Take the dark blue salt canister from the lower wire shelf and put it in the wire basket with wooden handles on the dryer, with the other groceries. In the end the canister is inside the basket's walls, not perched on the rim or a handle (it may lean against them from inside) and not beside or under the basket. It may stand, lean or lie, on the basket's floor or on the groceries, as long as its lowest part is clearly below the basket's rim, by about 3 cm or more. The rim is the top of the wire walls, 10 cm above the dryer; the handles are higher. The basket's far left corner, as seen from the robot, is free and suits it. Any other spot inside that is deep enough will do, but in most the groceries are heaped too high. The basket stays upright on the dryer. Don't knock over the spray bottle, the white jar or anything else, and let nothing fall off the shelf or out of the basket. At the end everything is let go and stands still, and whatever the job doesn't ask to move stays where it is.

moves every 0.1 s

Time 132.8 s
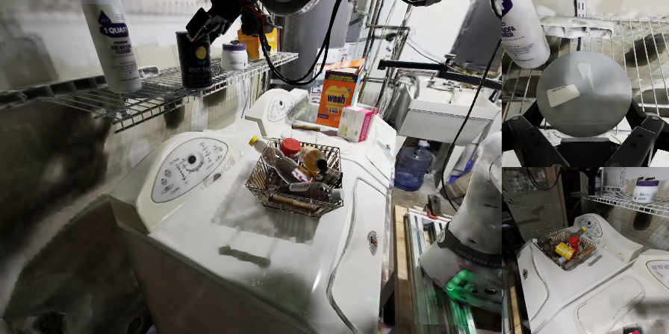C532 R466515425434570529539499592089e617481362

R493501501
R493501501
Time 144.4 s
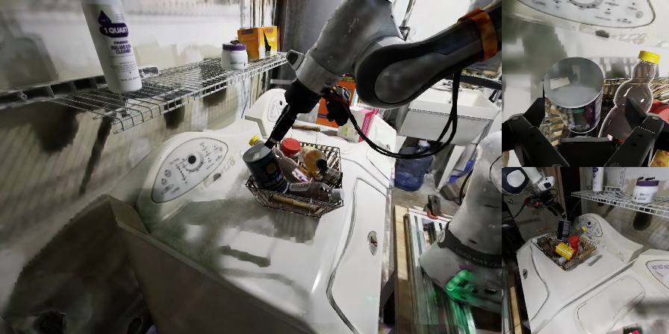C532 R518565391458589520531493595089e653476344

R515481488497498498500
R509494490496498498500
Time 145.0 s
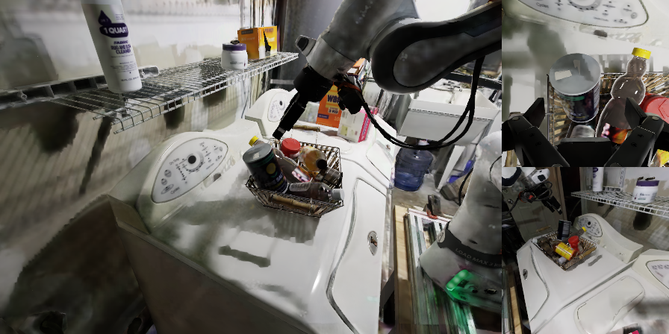C532 R522558389459589520531493595089e659477342

R499509495497498498500
R498507497
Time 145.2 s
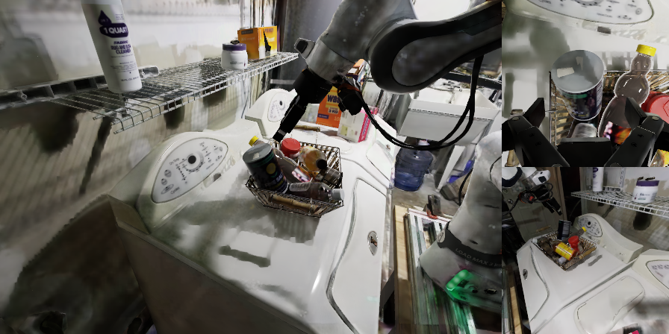C532 R523559389459589518531495595089e659477342

R498504499
R498501500
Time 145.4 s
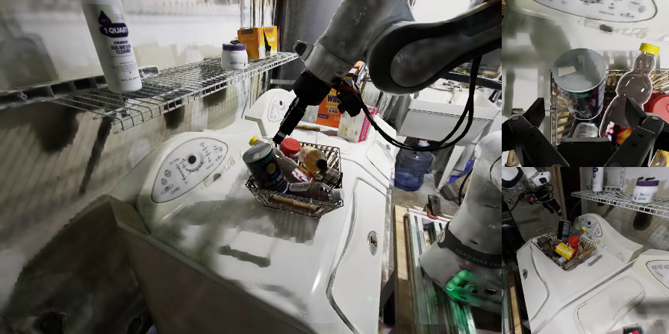C532 R522561388460590517530495595089e659477343

R498499501
R498498501
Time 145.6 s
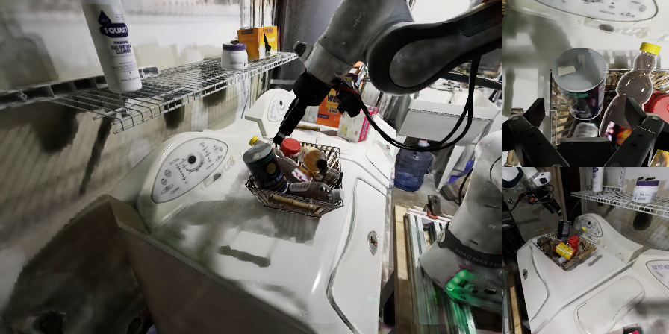C532 R522561388460590517530495595089e658477343

R498497500
R498497500
R498498500
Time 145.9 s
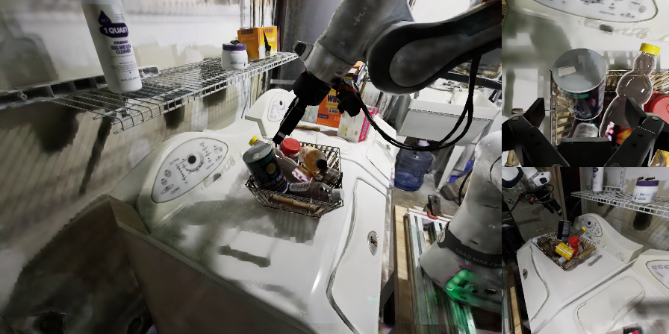C532 R522561388460590517530495595089e658477343

R499498500
R499499500
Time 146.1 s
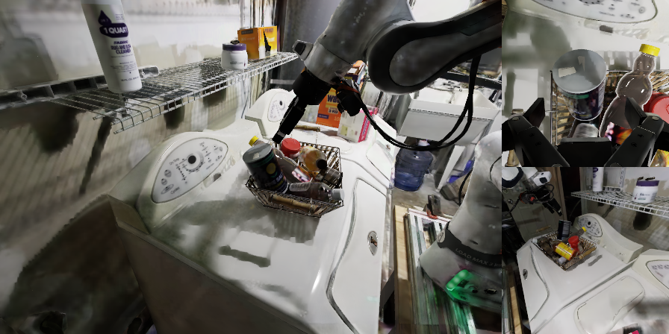C532 R522560388460590517530495595089e658477343

hold
hold
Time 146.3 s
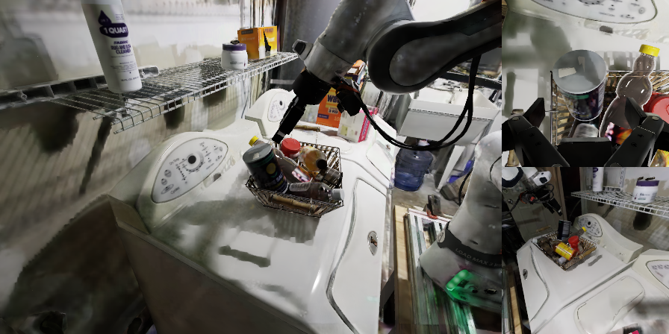C532 R522560388459590517530495595089e658477343

hold
hold
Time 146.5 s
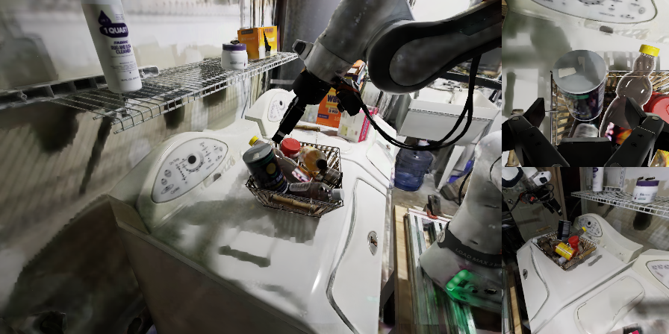C532 R522560388459590517530495595089e658477343

hold
hold
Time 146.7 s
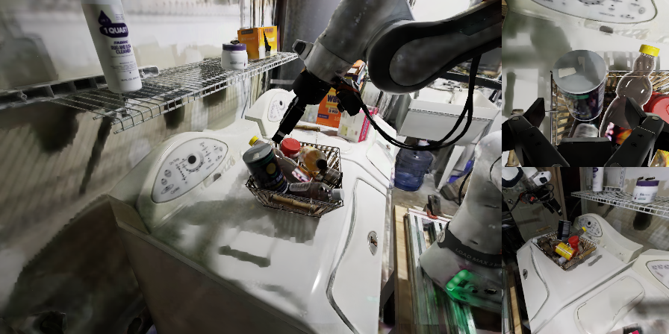C532 R522560388459590517530495595089e658477343

hold
hold
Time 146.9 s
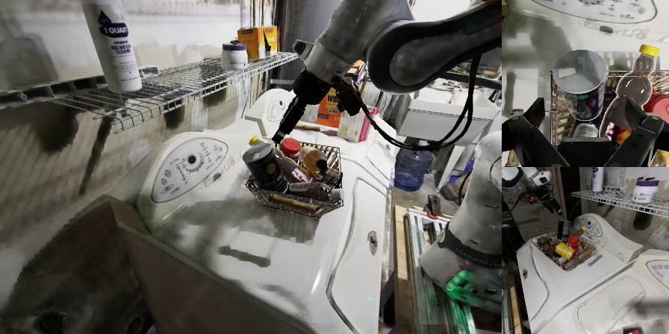C532 R522560388459590517530495595089e658477343

hold
hold
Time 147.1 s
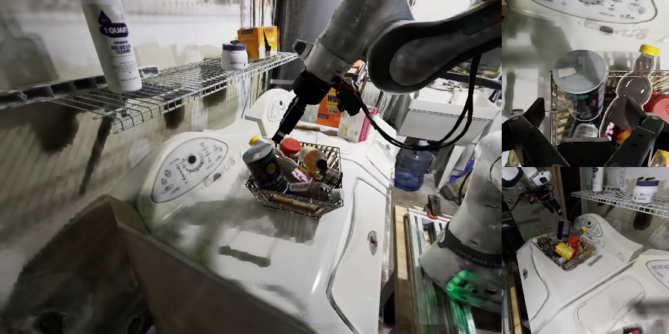C532 R522560388459590517530495595089e658477343

done
